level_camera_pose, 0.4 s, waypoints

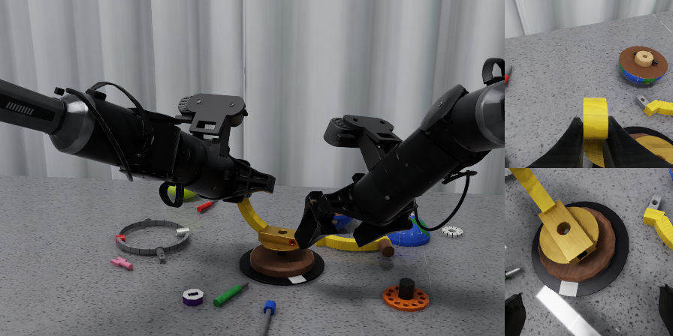R 103 324 697, -48 76 43, 82 20 54, 96. L -16 285 769, 37 49 79, 91 -2 -42, 12. Camera 391, 0 32 95, 100 0 0
R526581424452576543582520554096 L496571442537549579591498458012

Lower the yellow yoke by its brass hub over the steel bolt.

R526581424452577543582521554096 L496572442537549579591499458000
